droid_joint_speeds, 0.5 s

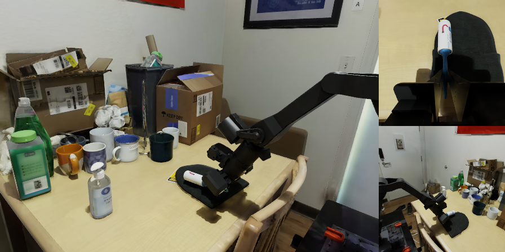R joints -7 111 63 -11 -4 -6, 445 -41 59, 52 0 -86, 0 -100 0, 8. Camera 113 486 454, 62 -72 -32, -75 -66 4

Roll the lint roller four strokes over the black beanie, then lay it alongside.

[-0.03, 0.09, 0.05, -0.03, -0.01, -0.02, 0.99]
